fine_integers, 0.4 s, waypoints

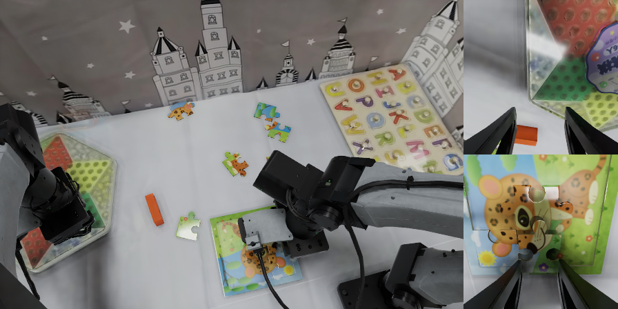R 135 -67 22, 0 18 -98, 100 -2 0, 38. L 243 280 81, -2 -1 -100, 93 36 -2, 50. Camera 7 67 684, 43 -11 -90, -25 -97 0
13479,-6717,2229,-21436,-21060,-1994,3799,24286,27964,8142,-17750,-25805,249,5045

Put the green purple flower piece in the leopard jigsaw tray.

13193,-6229,2229,-21362,-21113,-1932,2554,24289,27974,8138,-17732,-25818,274,5134
